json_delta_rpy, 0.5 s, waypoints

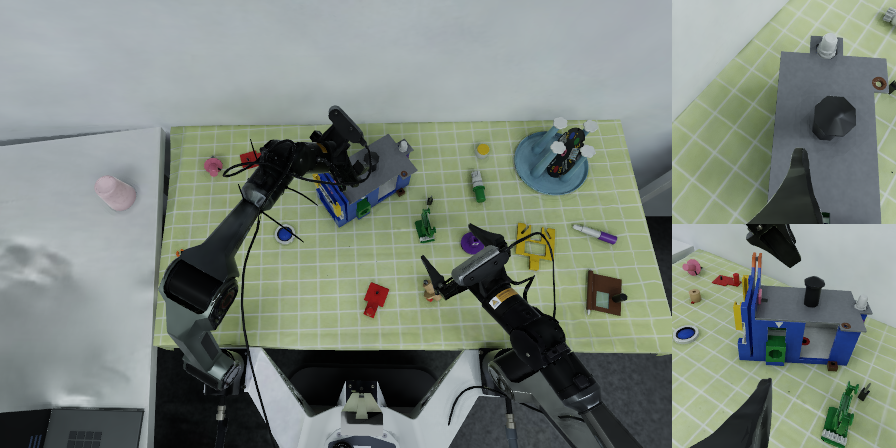R 215 -173 236, 80 46 -40, 53 -85 8, 100. L 420 5 210, 38 -52 -76, -80 -60 1, 60. Camera -4 -1 999, 33 5 -94, 0 -100 -6

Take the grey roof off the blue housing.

{"right": {"position": {"x": -0.1, "y": 0.0, "z": 0.0}}, "left": {"position": {"x": 14.5, "y": -14.9, "z": -16.4}, "rotation": {"roll": 3.1, "pitch": 1.7, "yaw": -4.2}}}
